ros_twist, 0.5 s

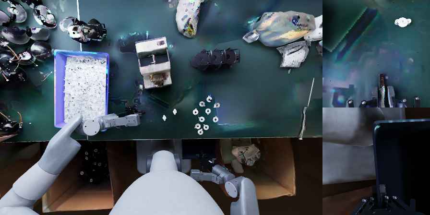R -30 -193 -58, 10 42 -90, 99 0 11, 3. L 233 127 15, 9 -62 -78, -99 -15 1, 15. Camera 329 2 734, -9 1 -100, -2 -100 -1

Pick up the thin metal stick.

right_twist: {linear: {x: 0.000, y: 0.000, z: 0.000}, angular: {x: 0.00, y: 0.00, z: 0.00}}
right_gripper: {position: 0.000}
left_twist: {linear: {x: 0.000, y: -0.001, z: -0.004}, angular: {x: 0.00, y: 0.00, z: 0.00}}
left_gripper: {position: 0.016}
